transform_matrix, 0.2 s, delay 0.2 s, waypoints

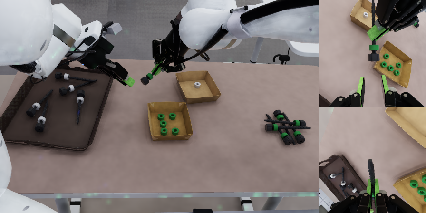R 556 107 119, 15 41 -90, -63 -66 -41, 8. L 507 202 110, 1 -73 -68, -75 -46 48, 35. Camera -256 197 709, 73 -10 -67, -7 -99 8
right matrix: 0.764 -0.627 0.151 0.556 -0.625 -0.662 0.413 0.107 -0.159 -0.410 -0.898 0.119; gripper: 0.008
left matrix: 0.662 -0.750 0.012 0.507 -0.508 -0.459 -0.729 0.202 0.552 0.476 -0.685 0.110; gripper: 0.035

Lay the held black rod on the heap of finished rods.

right matrix: 0.743 -0.663 0.093 0.553 -0.635 -0.655 0.409 0.057 -0.210 -0.363 -0.908 0.119; gripper: 0.000
left matrix: 0.788 -0.614 0.045 0.481 -0.469 -0.646 -0.602 0.254 0.399 0.453 -0.797 0.110
